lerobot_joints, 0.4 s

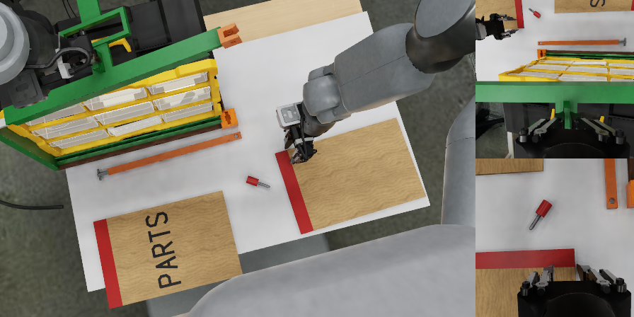R joints 26 64 -128 87 65 -9 -16, 345 -182 16, -11 17 -98, 99 4 -11, 39. L joints -45 -38 78 -107 16 -31 55, 499 138 403, 23 -26 -94, 0 96 -27, 10. Camera 120 1 1197, 20 -5 -98, -25 -97 0
{"right_j1.pos": 25.9, "right_j2.pos": 64.3, "right_j3.pos": -128.5, "right_j4.pos": 86.9, "right_j5.pos": 64.9, "right_j6.pos": -8.7, "right_j7.pos": -16.2, "right_grip.pos": 44, "left_j1.pos": -45.0, "left_j2.pos": -37.7, "left_j3.pos": 78.5, "left_j4.pos": -106.7, "left_j5.pos": 16.3, "left_j6.pos": -30.9, "left_j7.pos": 55.2, "left_grip.pos": 11}

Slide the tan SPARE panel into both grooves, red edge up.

{"right_j1.pos": 25.7, "right_j2.pos": 64.2, "right_j3.pos": -129.3, "right_j4.pos": 88.6, "right_j5.pos": 63.2, "right_j6.pos": -8.8, "right_j7.pos": -14.6, "right_grip.pos": 45, "left_j1.pos": -44.9, "left_j2.pos": -36.9, "left_j3.pos": 79.2, "left_j4.pos": -106.7, "left_j5.pos": 17.7, "left_j6.pos": -31.6, "left_j7.pos": 55.8, "left_grip.pos": 0}
